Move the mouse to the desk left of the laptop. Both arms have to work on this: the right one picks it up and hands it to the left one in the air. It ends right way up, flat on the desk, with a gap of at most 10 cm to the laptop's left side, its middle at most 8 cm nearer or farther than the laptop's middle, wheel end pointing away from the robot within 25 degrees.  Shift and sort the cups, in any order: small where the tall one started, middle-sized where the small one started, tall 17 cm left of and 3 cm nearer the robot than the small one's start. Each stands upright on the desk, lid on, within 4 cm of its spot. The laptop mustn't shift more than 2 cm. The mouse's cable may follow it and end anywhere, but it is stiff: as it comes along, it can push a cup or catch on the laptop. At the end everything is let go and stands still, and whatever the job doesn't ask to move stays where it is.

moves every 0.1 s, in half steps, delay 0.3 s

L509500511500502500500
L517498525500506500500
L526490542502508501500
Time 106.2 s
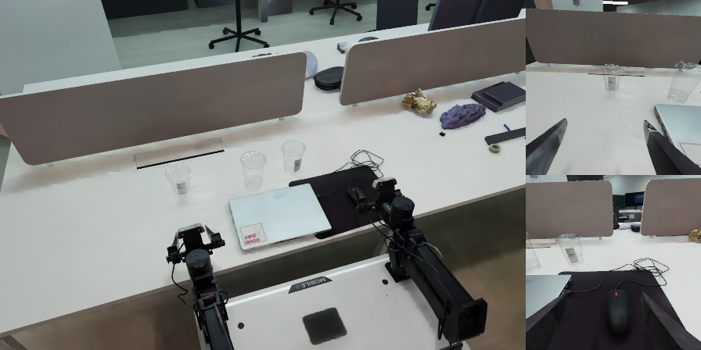C545 R590734470469511594595504531088 L445731422468509594595496532088

L532482555503508503500
L545474574507512504500
L552466589509514503500
L561472601512518502500
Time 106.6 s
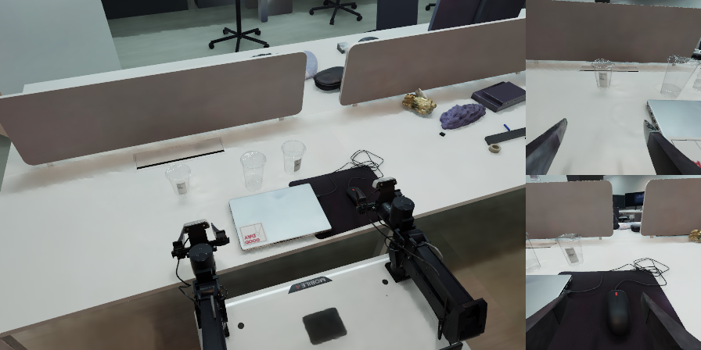C545 R590734470469511594595504531088 L451734429476515596597497524088

L566482605510520501500
L571500602509520503500
L574512601508522503500
L571528596506522502500
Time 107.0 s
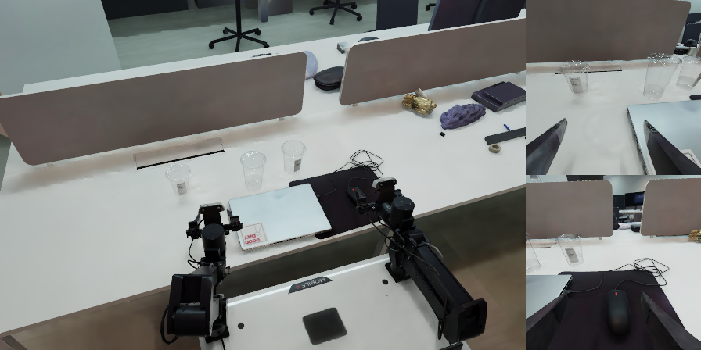C545 R590734470469511594595504531088 L463734448489516598599498511088

L572534592506522502500
L567536584504522501500
L558530579504520501500
L541522567504516501500
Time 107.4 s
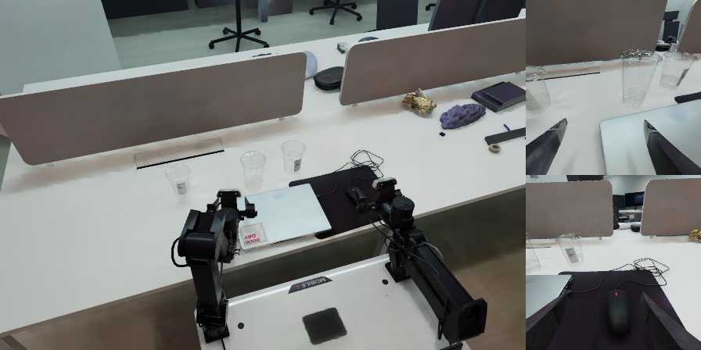C545 R590734470469511594595504531088 L477742467503516599600499497088

L531518557502514501500
L518508540502510501500
L509506528501508503500
L502504513
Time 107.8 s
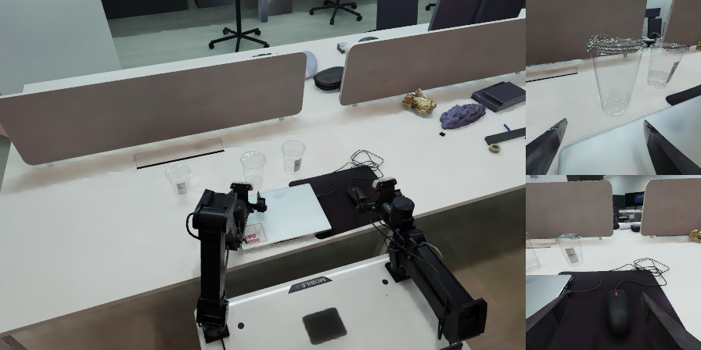C545 R590734470469511594595504531088 L486748481514516598599499486088

L501502504
hold
hold
hold
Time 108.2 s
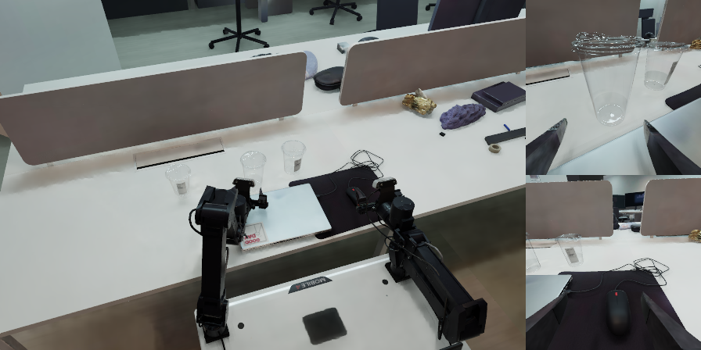C545 R590734470469511594595504531088 L487749484517516597599500483088

L505502516
L506508532
L511512554
L514512570
L514508572
L513506568
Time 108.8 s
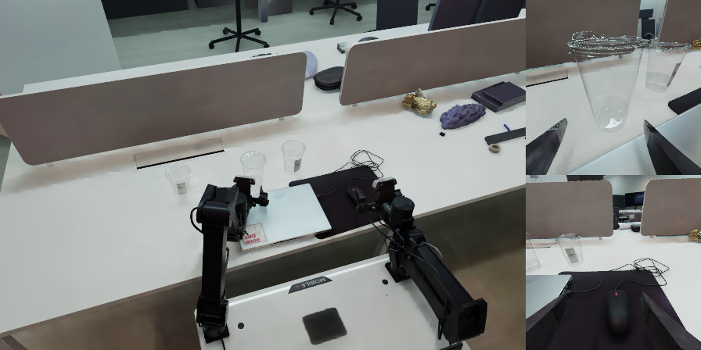C545 R590734470469511594595504531088 L488750490517515597599500483088

L511502550
L507498534
L503498516498498499494
L503500505498498499494
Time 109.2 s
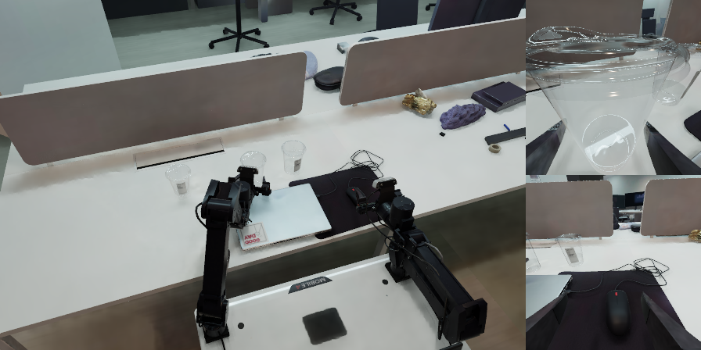C545 R590734470469511594595504531088 L490751503517515597598500483088

L502500501498500499487
L500498500500500500487
L500498500501500498487
L497496501501498498487
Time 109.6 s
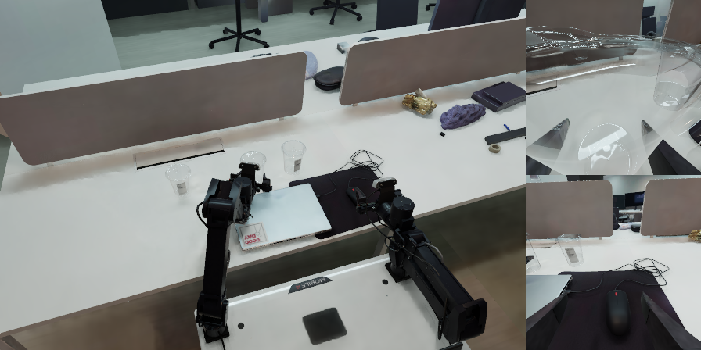C545 R590734470469511594595504531088 L491751505517516597598500482078

L497496501501498498487
L497496501500498500494
L498496499500498500494
L498498499500498500494
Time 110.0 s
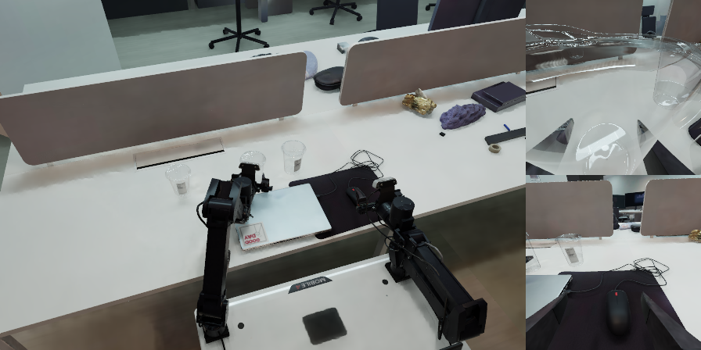C545 R590734470469511594595504531088 L491751505518516597598500482073

L497498501501498498504
hold
hold
L498496499
L497496501
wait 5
L500482500
L500466500
L488440492502498501500
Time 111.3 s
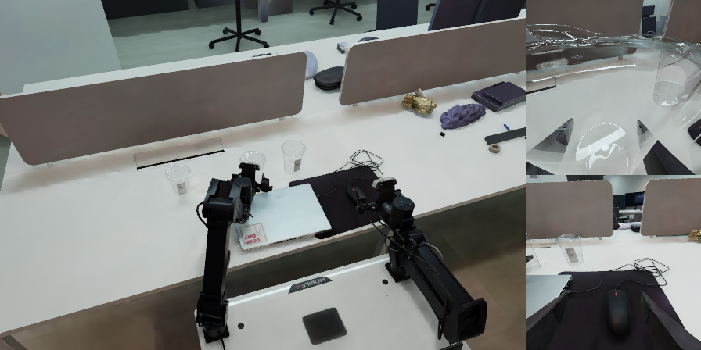C545 R590734470469511594595504531088 L491751505517516597598500482073

L480418485504496501500
L443434462504488499500
L412464441504480499500
L390488427502474501500
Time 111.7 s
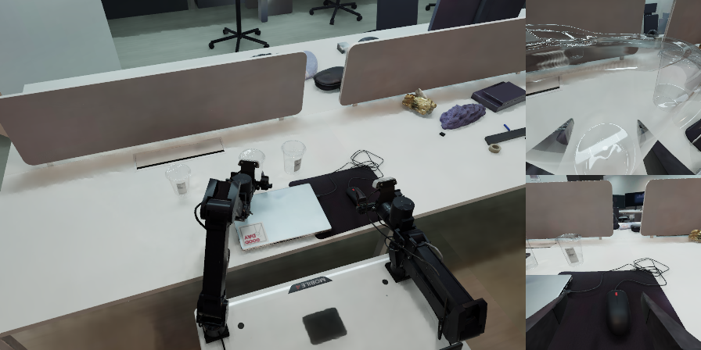C545 R590734470469511594595504531088 L489744504516518597599500484073

L388482426506474500500
L388474426508476501500
L388476424508476501500
L387478428508476501500
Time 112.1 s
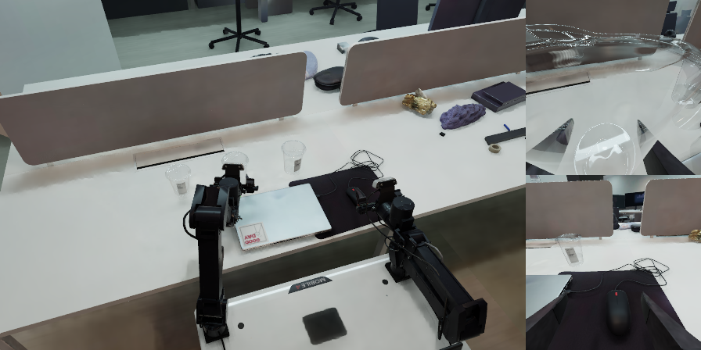C545 R590734470469511594595504531088 L470742490500520598600500499073

L388482431508476501500
L382482443508476501500
L379484453508476503500
L372484472506476502500
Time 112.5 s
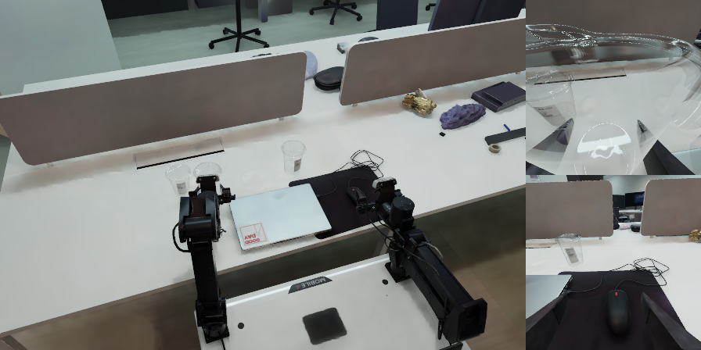C545 R590734470469511594595504531088 L446741475482519596598501519073

L372486486506476502500
L369492506506478502500
L372500518502478501500
L372498529502478501500
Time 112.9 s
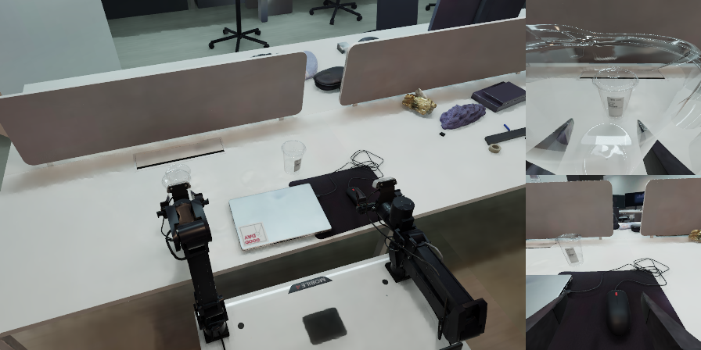C545 R590734470469511594595504531088 L420740468463517591593500537073

L374498536502478501500
L389508530502480501500
L403516524502482501500
L439532517501490503500
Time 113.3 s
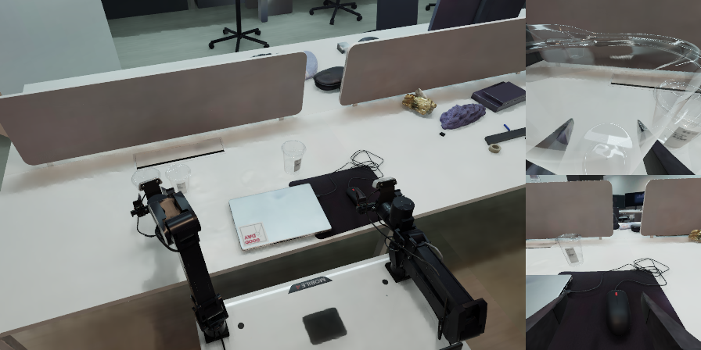C545 R590734470469511594595504531088 L395741473449517585586500551073

L467544510501494503500
L489534507
L496514505505500504500
L499504504
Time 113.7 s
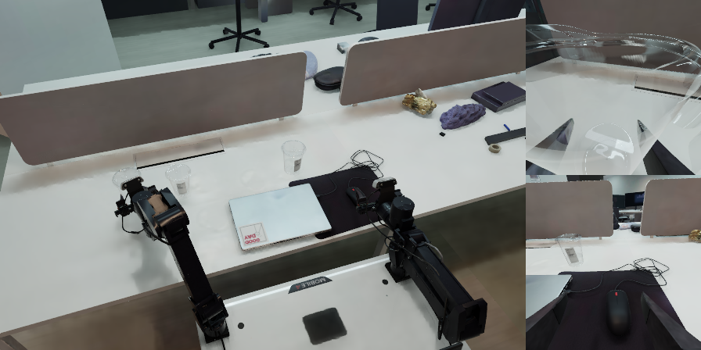C545 R590734470469511594595504531088 L381750476442519579580500559073

hold
hold
hold
hold
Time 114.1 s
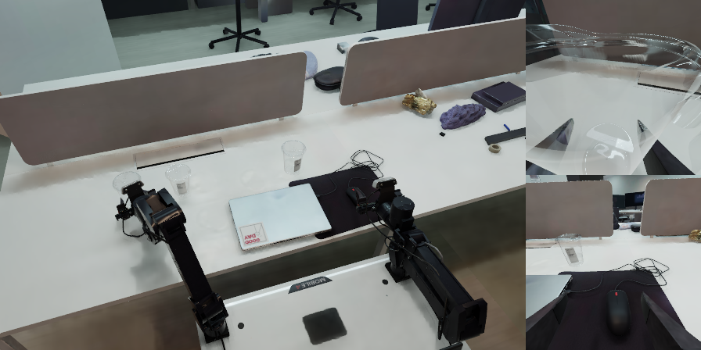C545 R590734470469511594595504531088 L380751476441516579580500560073

L502502501500502500515
L503502499500502500515
L504500499500502500510
L505498497
L513498486
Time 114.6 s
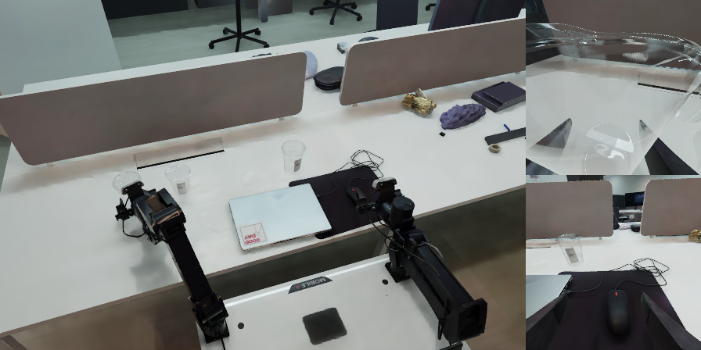C545 R590734470469511594595504531088 L380751476441516579580500560086

L524496474
L536488457
L544482443
L568482436501504503500
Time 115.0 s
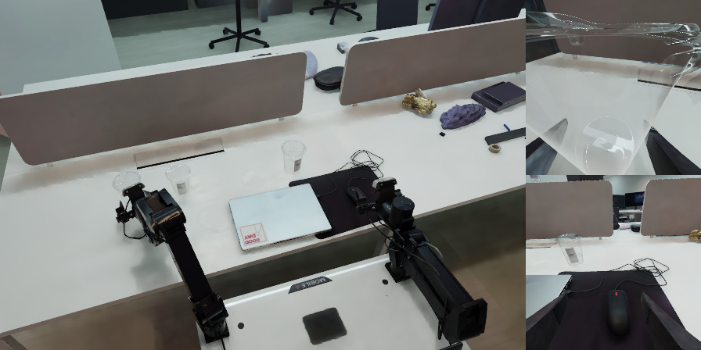C545 R590734470469511594595504531088 L382753473441518579580500560087

L589484435501508503500
L609488484500520500500
L618490531496528499500
L613496559494530498500
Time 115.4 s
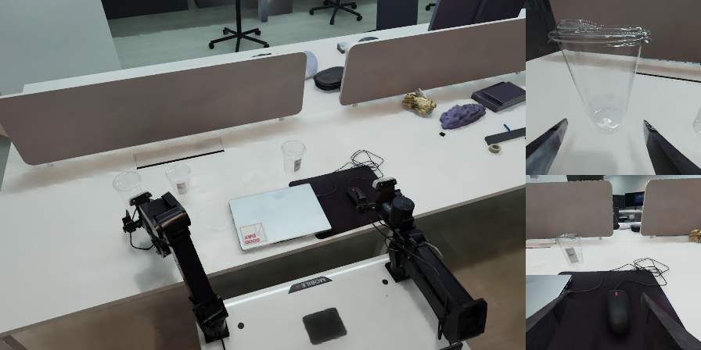C545 R590734470469511594595504531088 L395752461443518580582500558087

L600506559491528497500
L576508549492522497500
L562506540492518497500
L542504527494512498500
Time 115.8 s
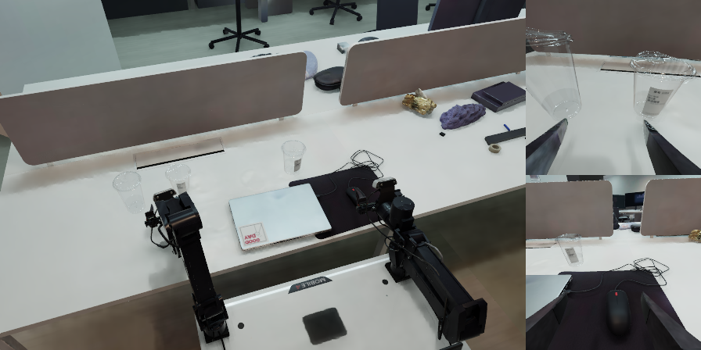C545 R590734470469511594595504531088 L417750470460521589591500541087

L530506518496508499500
L514502509
L506502502
L501504498
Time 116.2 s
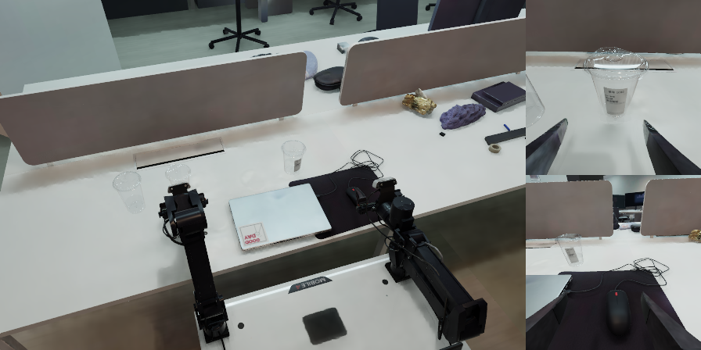C545 R590734470469511594595504531088 L426751476468523592594499533087

L501504498
hold
hold
hold
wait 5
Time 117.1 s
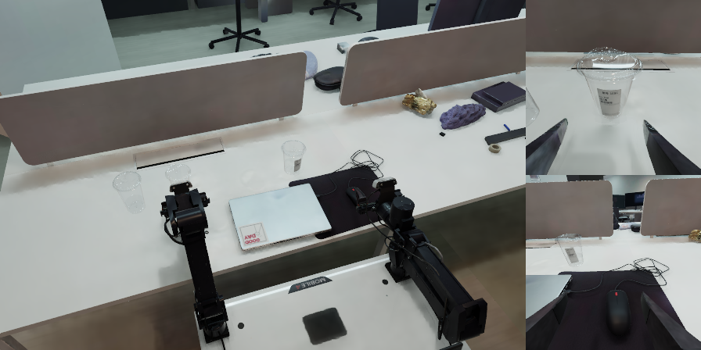C545 R590734470469511594595504531088 L427751477469524592595499532087

hold
L495504515
L490506530
L481508555
L476506570
L476506570
L478502566
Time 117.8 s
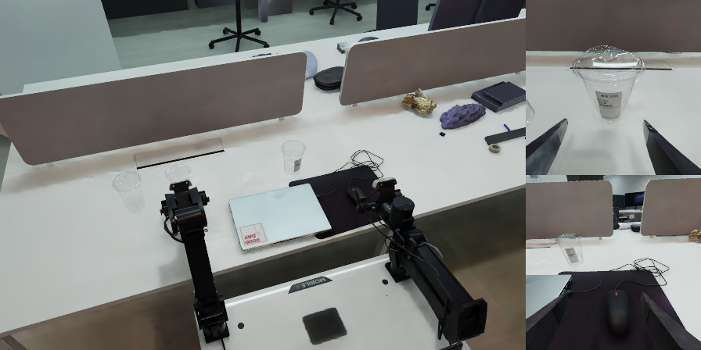C545 R590734470469511594595504531088 L425752482469524592595499532087

L483498549
L488494534
L494496517500500500494
L498498506499500502494
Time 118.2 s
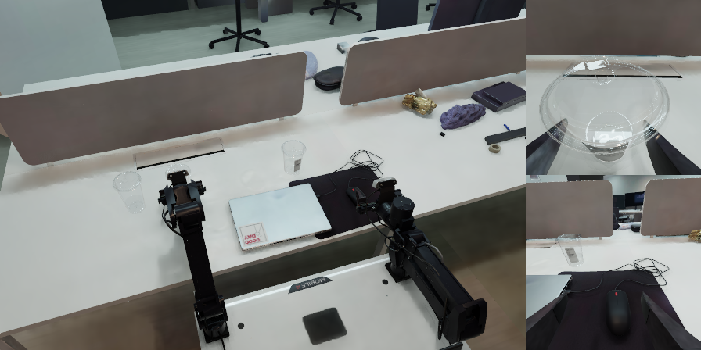C545 R590734470469511594595504531088 L420753495469524592595499532087

L499498502500500500487
L499496502500500500487
L499496502500500500487
L499496502502500501487
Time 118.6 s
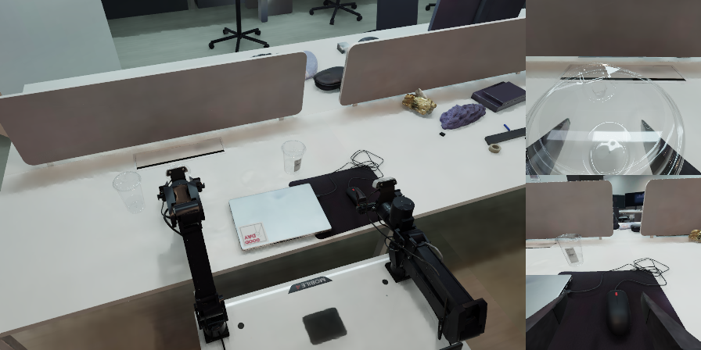C545 R590734470469511594595504531088 L420753497469524592595500532077

L499494502502500501487
L499494502502500501487
L499494502502500501494
L499494502502500501494
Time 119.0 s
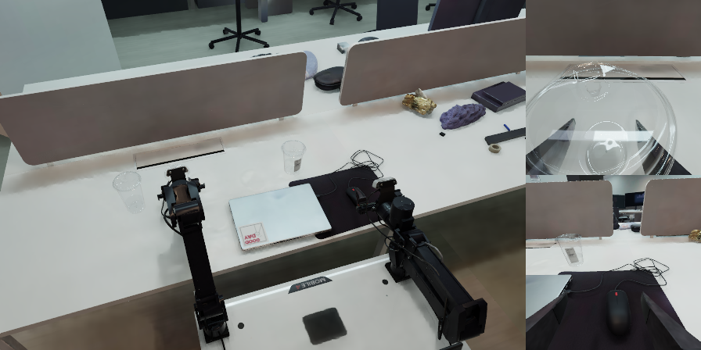C545 R590734470469511594595504531088 L420753497469525592595500532069

L499494502502500501494
L499494502502500501504
L499496502
L499496502
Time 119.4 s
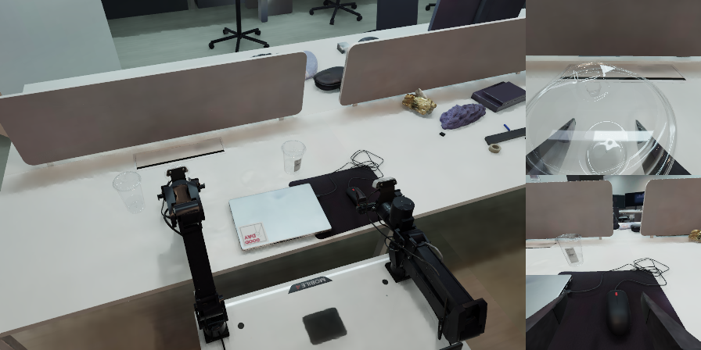C545 R590734470469511594595504531088 L420753497469524592595500532069

L499496502
L499496502
L499496502
L499496502
L499496502
L499496502
L499496502
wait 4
L501484498
L501470498
L523454501500504500500
L542448506498508499500
L583468511498518499500
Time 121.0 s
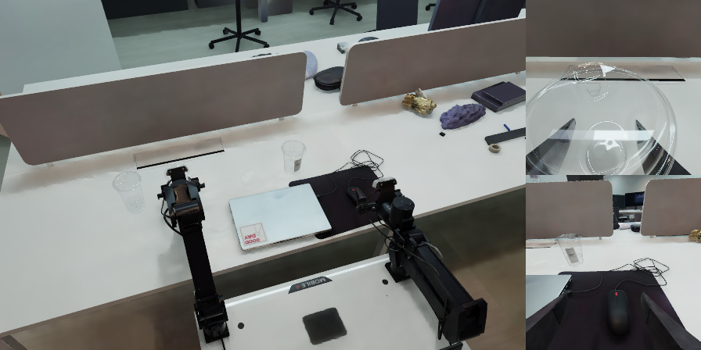C545 R590734470469511594595504531088 L420751497469524592595500532069

L607490513498522499500
L626504515496526499500
L632500515498528499500
L632496515500528500500
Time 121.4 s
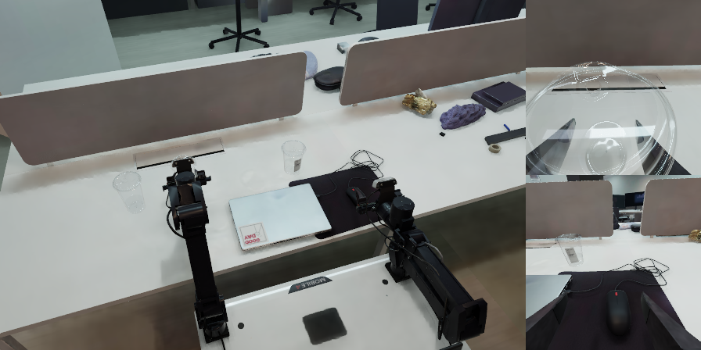C545 R590734470469511594595504531088 L433744499477524594597500524069

L632498515500528500500
L631498517500526500500
L631500519499526502500
L618512514497524501500
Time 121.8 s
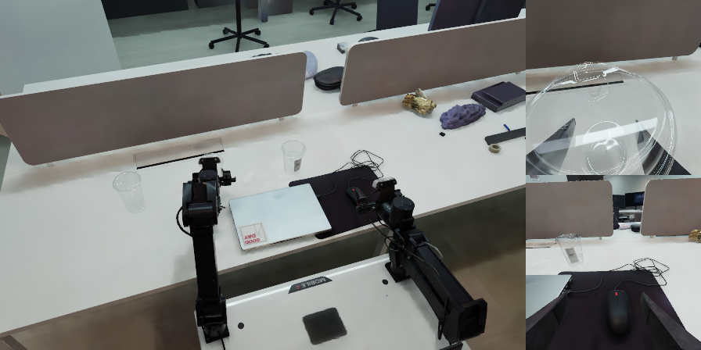C545 R590734470469511594595504531088 L459744503495524597600499505069

L602518511497520501500
L567534508497514501500
L539548505497508501500
L514544503
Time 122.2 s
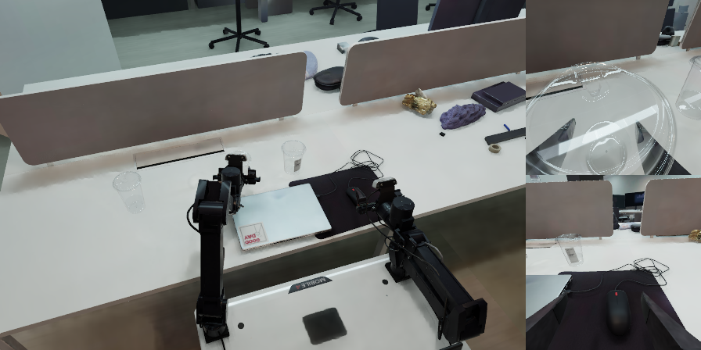C545 R590734470469511594595504531088 L482745506511523597599500489069

L506528502
L504508501
hold
hold
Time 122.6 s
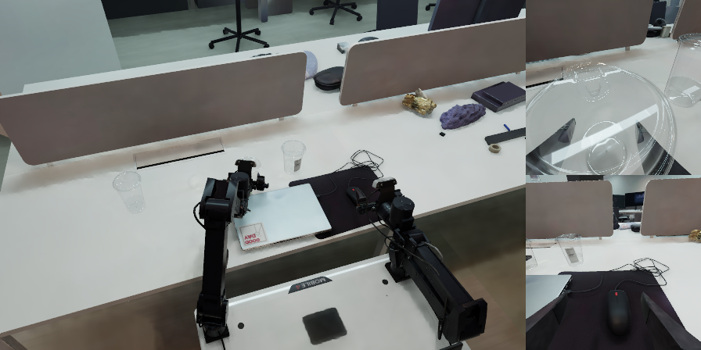C545 R590734470469511594595504531088 L487753507514525596599500486069

hold
L501500498500500500519
L501500498500500500519
L501502496498500499512
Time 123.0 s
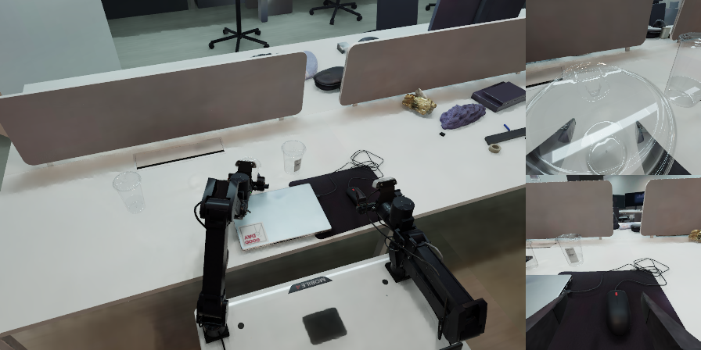C545 R590734470469511594595504531088 L487753507514524596599500486069

L500504494
L496504480
L495504465
L491500444
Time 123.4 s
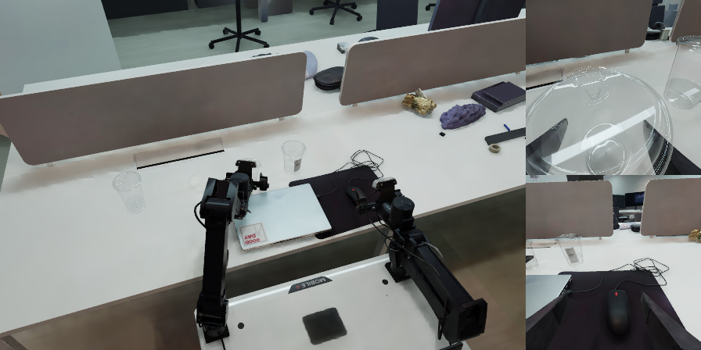C545 R590734470469511594595504531088 L487752507514523596599500486087

L490498429
L499494409
L510492396
L558490421
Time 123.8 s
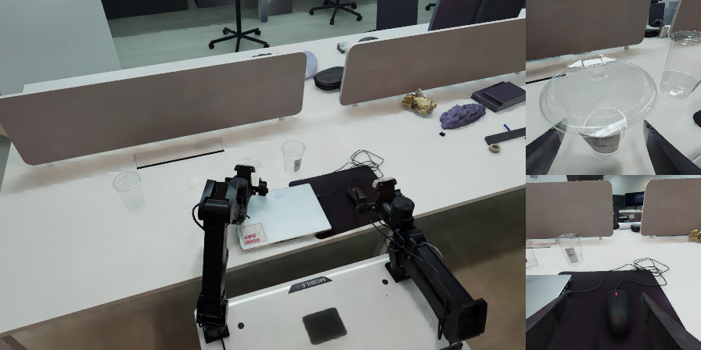C545 R590734470469511594595504531088 L486753497514525596599500486087

L598490453501496498500
L625494481
L621498499496492499500
L609508528494490500500
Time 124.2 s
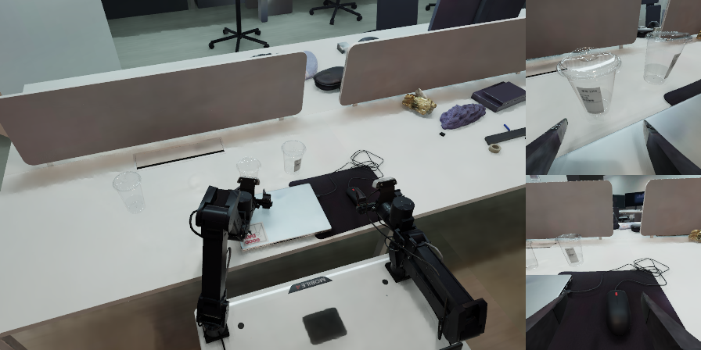C545 R590734470469511594595504531088 L497750482515523596599501485087

L600520548493492502500
L569524572492492504500
L541524584492492504500
L517524575492494504500
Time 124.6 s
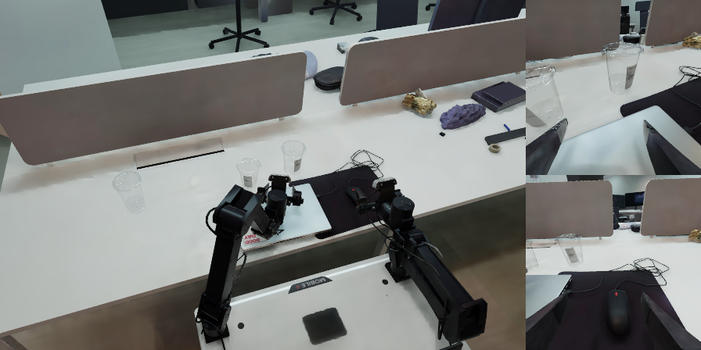C545 R590734470469511594595504531088 L521747488513521597599499487087

L504524565492496504500
L498522544492498504500
L499520527493500502500
L501518511493500502500
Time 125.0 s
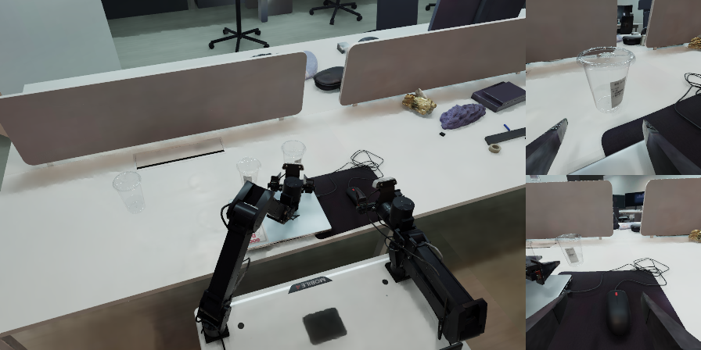C545 R590734470469511594595504531088 L528749503509521597600500491087

L501516503493502502500
L499514497
L499512497
L499512497
